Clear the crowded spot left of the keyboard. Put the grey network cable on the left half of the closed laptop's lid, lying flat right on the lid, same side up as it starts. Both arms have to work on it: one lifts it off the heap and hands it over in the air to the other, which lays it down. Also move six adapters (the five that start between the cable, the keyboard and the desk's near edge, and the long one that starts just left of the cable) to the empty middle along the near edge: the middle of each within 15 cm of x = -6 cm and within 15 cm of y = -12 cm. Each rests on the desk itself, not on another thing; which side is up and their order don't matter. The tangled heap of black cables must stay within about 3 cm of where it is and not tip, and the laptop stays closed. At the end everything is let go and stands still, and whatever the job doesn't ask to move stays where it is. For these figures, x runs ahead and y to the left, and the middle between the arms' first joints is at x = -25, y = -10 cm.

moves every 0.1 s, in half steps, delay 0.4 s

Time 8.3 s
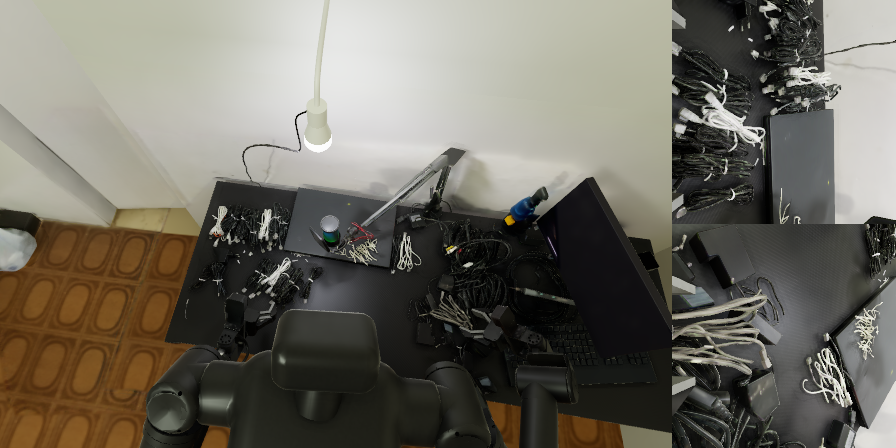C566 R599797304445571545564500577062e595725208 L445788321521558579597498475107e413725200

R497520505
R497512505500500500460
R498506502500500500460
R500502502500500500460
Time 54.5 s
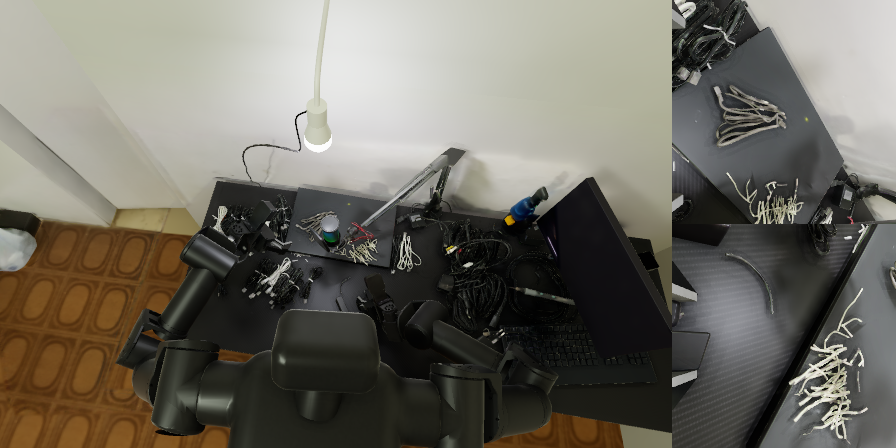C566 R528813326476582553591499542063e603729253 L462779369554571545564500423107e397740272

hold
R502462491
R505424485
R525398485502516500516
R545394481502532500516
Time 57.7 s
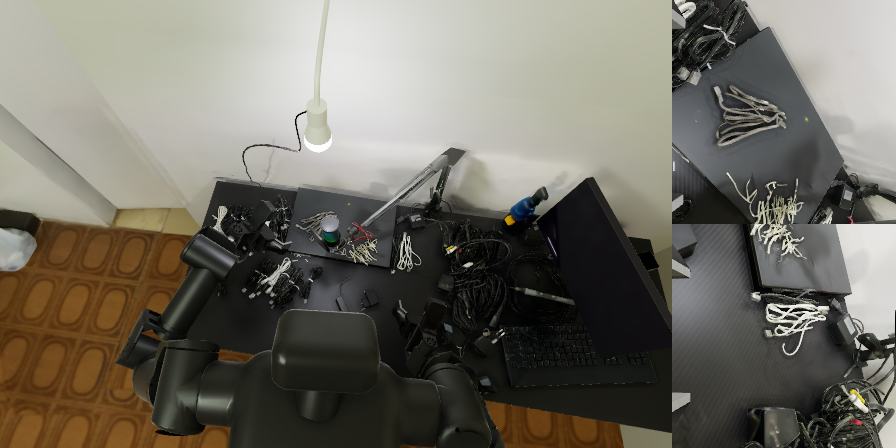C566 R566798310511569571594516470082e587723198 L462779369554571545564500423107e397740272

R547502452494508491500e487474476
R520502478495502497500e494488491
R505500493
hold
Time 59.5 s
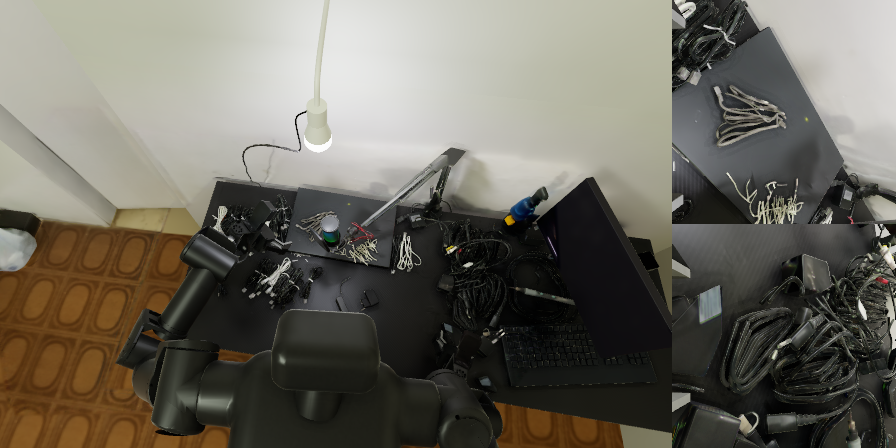C566 R593809293531570564590500457082e579718188 L462779369554571545564500423107e397740272

R499508504500500500460
R498502500500500500460
R498502498500500500460
R498502498500500500460
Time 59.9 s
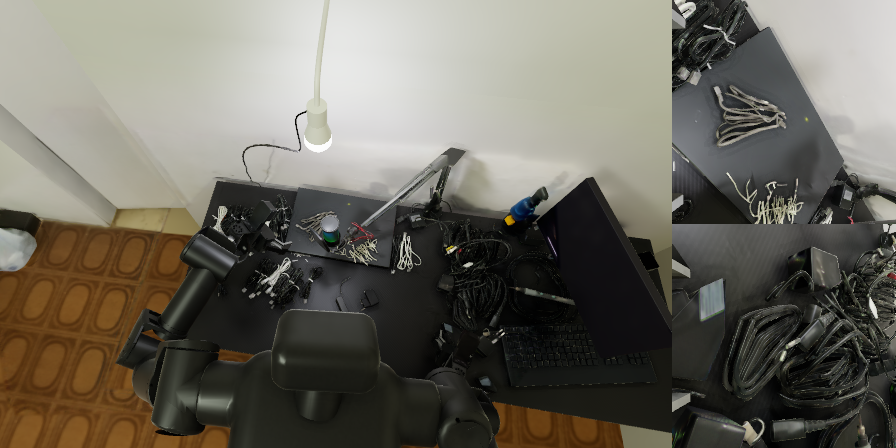C566 R593812294531570564590500457082e578720189 L462779369554571545564500423107e397740272

R498502498500500500460
R498502498498500500460
R495482497
R493464495
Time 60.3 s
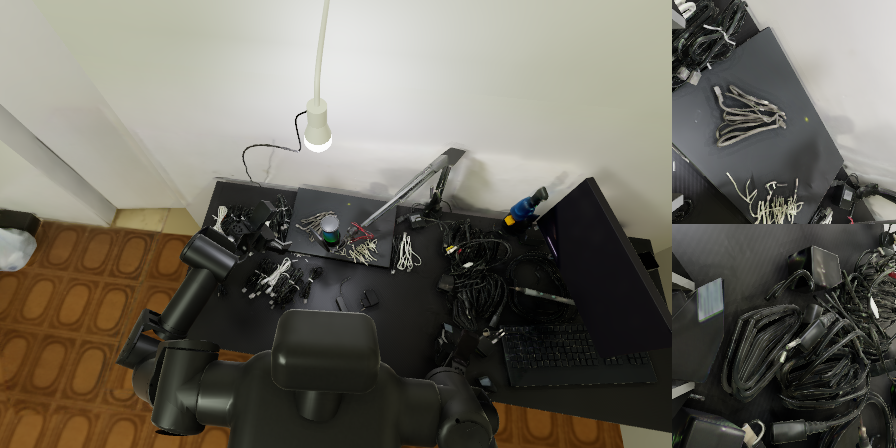C566 R593812294531570564590500457066e578721190 L462779369554571545564500423107e397740272

R497440495
R494430491
R497414495
R502404498
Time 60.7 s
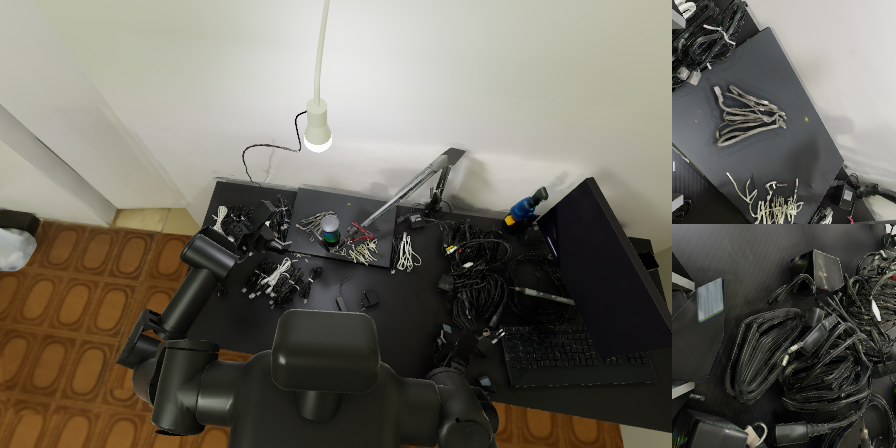C566 R592809294530571564590500457066e579718188 L462779369554571545564500423107e397740272

R505438503
R504478501
hold
R502496502
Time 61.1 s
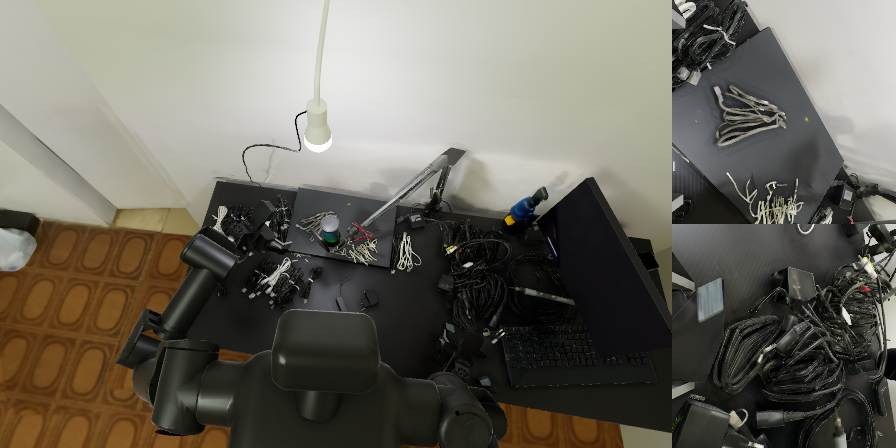C566 R591796292530571563590500457066e581712185 L462779369554571545564500423107e397740272

R502496502
R502496502
hold
hold
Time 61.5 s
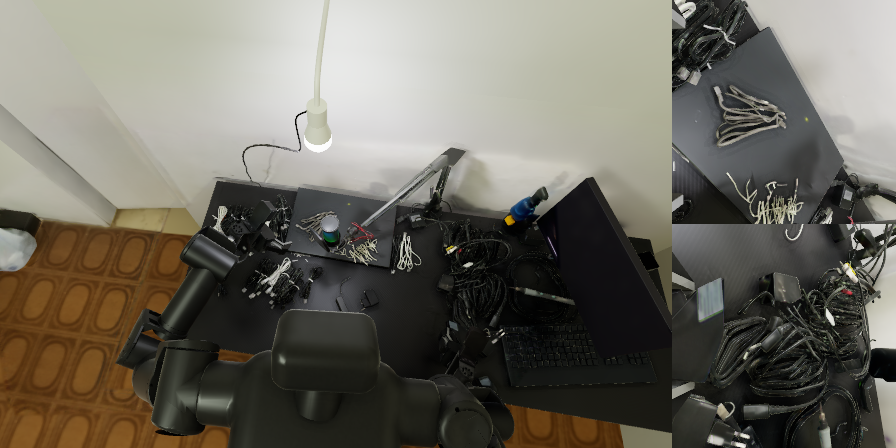C566 R591791292530571564590500457066e582708183 L462779369554571545564500423107e397740272

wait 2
R484506509502494500490e501508504
R435520532503474504490e504528518
R370538555504452507490e507552533
R326546566504434507490e510570551
R300546559503424505490e511574563
R306542542502424502490e512570569
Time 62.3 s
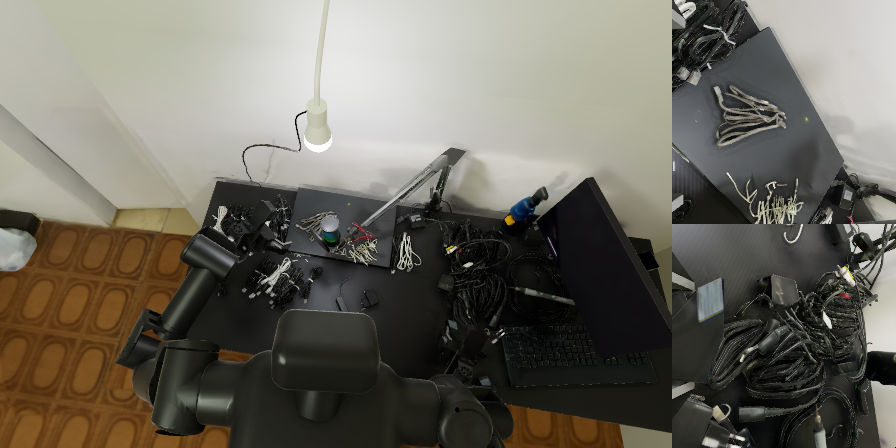C566 R588792294528570566592500462066e582709185 L462779369554571545564500423107e397740272

R331538520500430498490e512560567
R373530506499444494490e510544557
R423518501499464496490e506526538
R467506501500486500490e503512516
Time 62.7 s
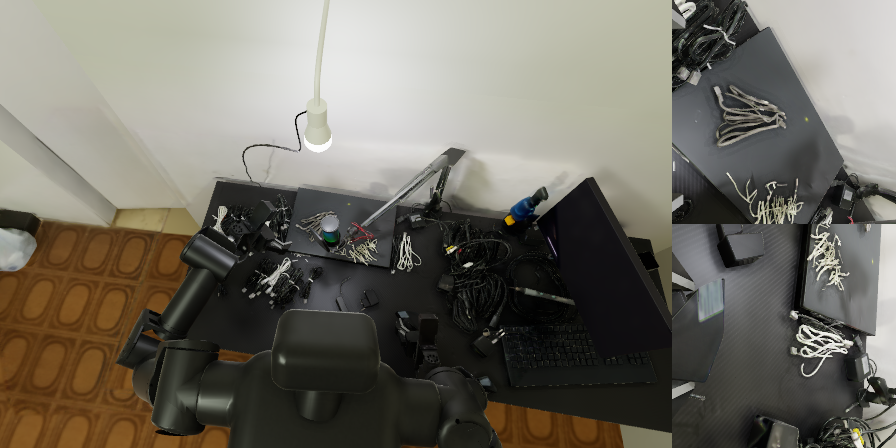C566 R554800305492569572600502509066e584721194 L462779369554571545564500423107e397740272

R492502500
hold
hold
hold
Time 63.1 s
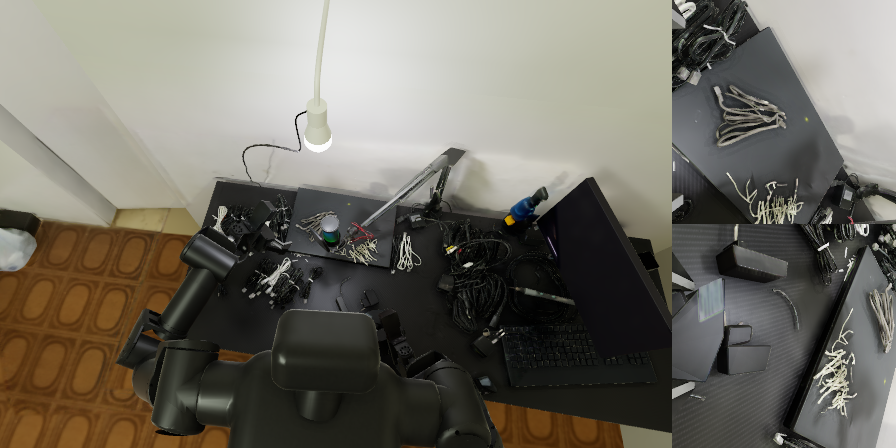C566 R532806306471570565591499542066e586729203 L462779369554571545564500423107e397740272

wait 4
R500512500
R498524500498498500490
R498524498
R498520500
R498524500
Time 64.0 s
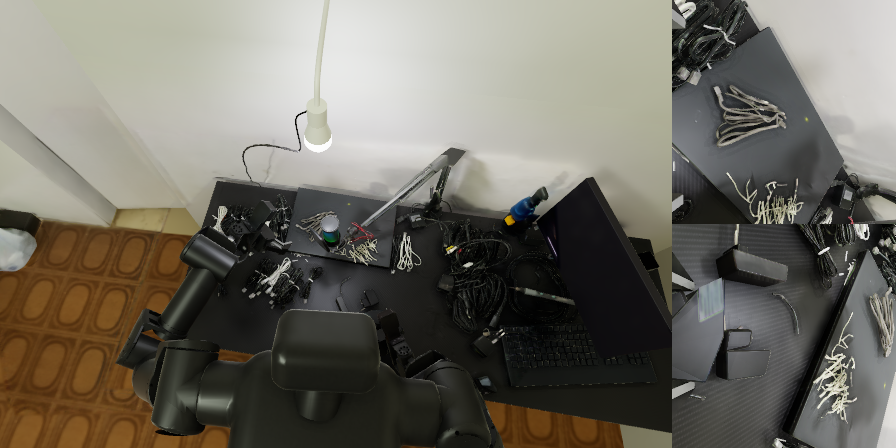C566 R532807306470570565591499542066e586730204 L462779369554571545564500423107e397740272

R498516498500500500517
R498506498500500500517
R498500500500500500515
R500502500500500500505
